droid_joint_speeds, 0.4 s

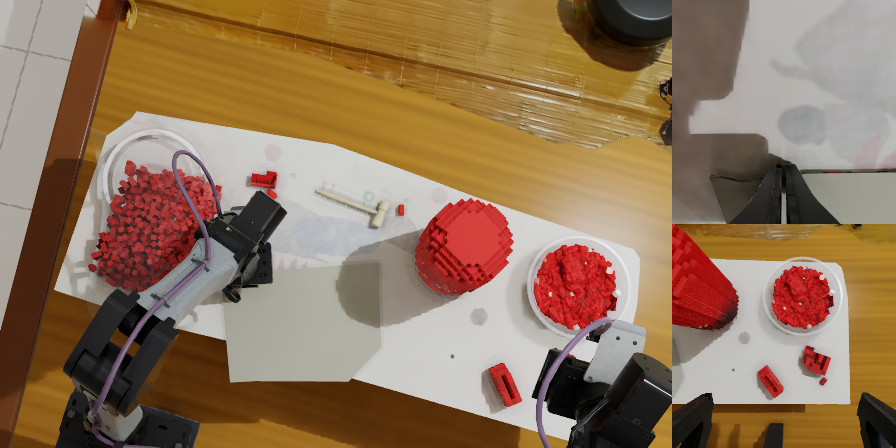R joints -13 74 92 -79 -7 -11, 274 -319 327, 49 1 -87, 0 -100 -1, 79. L joints -19 109 61 -43 1 -38, 291 174 13, -3 -1 -100, 34 -94 0, 2. Camera 178 -11 1479, 16 4 -99, 28 -96 0

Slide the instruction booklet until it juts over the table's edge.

[0.00, 0.00, 0.00, 0.00, 0.00, 0.00, 0.11, -0.07, -0.11, -0.15, 0.05, 0.00, -0.18, 0.97]
